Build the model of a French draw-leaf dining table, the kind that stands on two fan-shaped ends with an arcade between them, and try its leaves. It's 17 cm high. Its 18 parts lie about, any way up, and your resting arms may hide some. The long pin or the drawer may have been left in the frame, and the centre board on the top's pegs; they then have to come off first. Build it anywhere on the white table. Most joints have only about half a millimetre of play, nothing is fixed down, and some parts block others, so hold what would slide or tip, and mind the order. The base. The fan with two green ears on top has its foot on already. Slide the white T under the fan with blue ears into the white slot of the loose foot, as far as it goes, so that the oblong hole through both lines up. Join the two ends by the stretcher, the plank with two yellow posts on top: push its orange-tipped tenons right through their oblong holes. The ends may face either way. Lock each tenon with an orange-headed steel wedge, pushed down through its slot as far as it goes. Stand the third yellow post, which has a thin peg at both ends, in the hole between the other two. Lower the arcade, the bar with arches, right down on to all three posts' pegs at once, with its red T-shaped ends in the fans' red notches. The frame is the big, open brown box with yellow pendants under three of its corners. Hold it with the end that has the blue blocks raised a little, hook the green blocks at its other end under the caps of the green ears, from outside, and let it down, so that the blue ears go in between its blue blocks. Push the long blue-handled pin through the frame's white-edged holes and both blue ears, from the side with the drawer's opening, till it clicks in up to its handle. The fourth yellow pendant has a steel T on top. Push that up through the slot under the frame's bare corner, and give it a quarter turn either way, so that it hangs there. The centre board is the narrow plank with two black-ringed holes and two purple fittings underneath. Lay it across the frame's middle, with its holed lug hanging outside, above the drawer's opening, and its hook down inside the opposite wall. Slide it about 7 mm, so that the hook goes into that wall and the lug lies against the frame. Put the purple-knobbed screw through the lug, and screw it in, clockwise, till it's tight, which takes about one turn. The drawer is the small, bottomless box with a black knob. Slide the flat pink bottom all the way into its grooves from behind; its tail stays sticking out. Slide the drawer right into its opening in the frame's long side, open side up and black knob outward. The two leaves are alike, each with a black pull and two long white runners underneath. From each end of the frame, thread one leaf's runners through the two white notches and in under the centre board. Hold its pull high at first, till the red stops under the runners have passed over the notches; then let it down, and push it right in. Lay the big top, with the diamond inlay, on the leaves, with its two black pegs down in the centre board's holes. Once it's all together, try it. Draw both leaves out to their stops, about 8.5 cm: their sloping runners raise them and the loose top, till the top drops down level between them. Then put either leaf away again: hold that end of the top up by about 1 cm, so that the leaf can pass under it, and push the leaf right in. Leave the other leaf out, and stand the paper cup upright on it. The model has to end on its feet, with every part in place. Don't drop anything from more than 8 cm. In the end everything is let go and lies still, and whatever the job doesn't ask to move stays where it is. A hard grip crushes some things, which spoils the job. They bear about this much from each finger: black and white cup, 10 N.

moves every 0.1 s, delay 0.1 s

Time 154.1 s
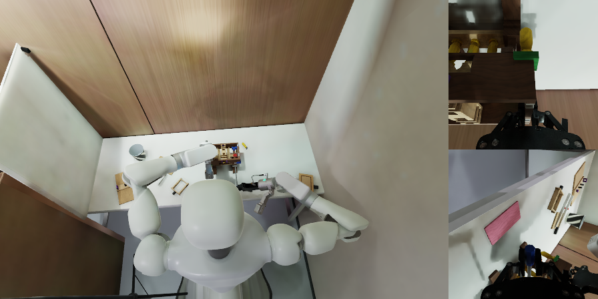C559 R509802364420558512441419496013e616745301 L470796420496586550400500493008e412712342

L498502499
L499502499
L499502499
L499501499
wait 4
R500499504
R500499507499501501490
R499498509499501502490
R500498509500500502490
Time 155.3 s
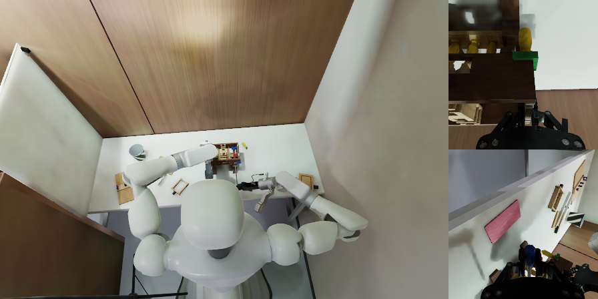C559 R509802366419558512441419497013e616746302 L470796420496586550400499494008e412712342

R499497507
R499498506
R499498506
R500499507
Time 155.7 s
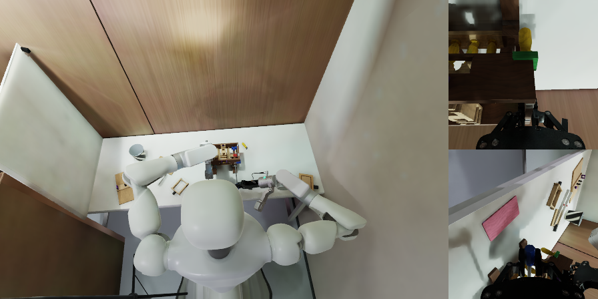C559 R509802368418557511443418497013e615747303 L470796420496586550400499494008e412712342

R500498508
R499498508
R499498508
R499498509
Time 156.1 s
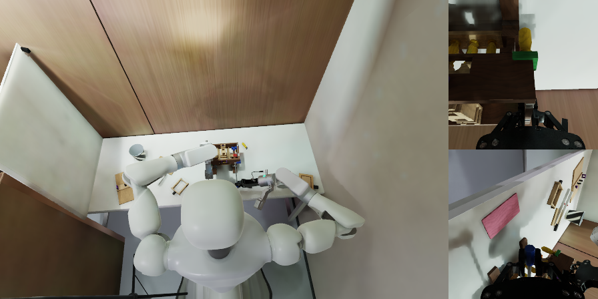C559 R509802370418557511443418497013e614748305 L470796420495586550400499493008e412712342

R500497508
R500497506
R501497505
R501497505
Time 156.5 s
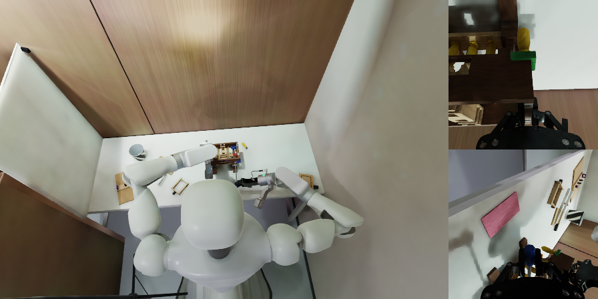C559 R509802371418557510443418497013e614749306 L470796420495586550400498493009e412712342

R501497505
R501497505
R500497504
R500497503
R500498503
R500499502
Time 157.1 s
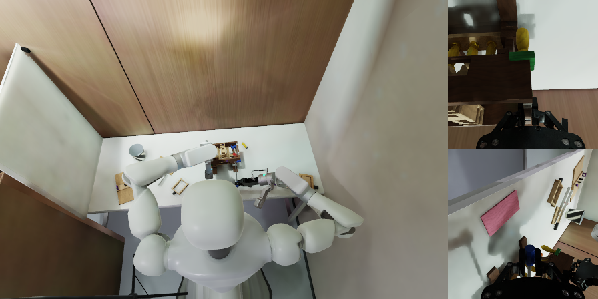C559 R509801372418557512443418497013e614749306 L470796420495586550400498493009e412712342

R499501497
R499502497
R499502497
R499502497
R499501497
R499501498
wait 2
R502501496499498500490
R505501494499496501490
R507500498500496501490
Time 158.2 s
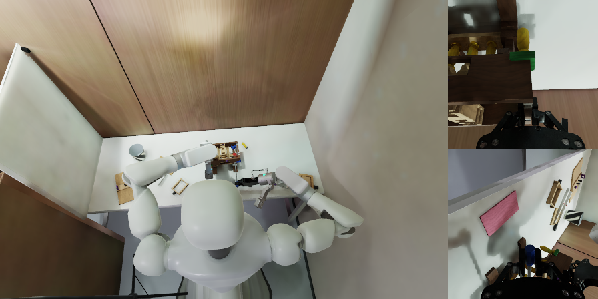C559 R509801371418556509443418496013e614749306 L470796420495586550400498493009e412712342

R507501498
R504500497
R502500496
R502500499
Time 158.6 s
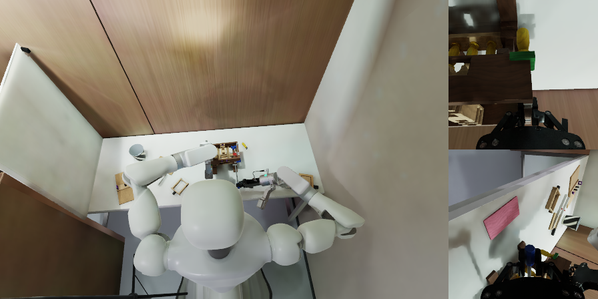C559 R510801368417556506444417495013e614748305 L470796420495586550400498493009e412712342

R502500502
R502500503
R502500502
R502500502
R502499502
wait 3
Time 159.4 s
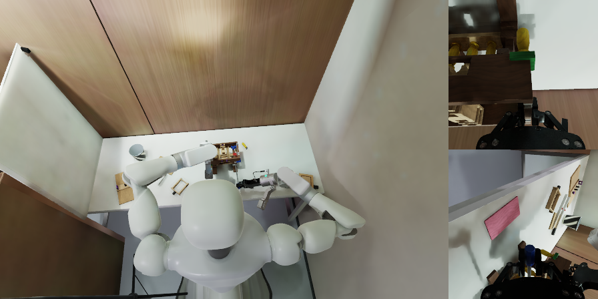C559 R511801368417556507444418495013e614748304 L470796420495586550400498493009e412712342

hold
R500500502
R500500503
R499500503
R499499503
R498499504
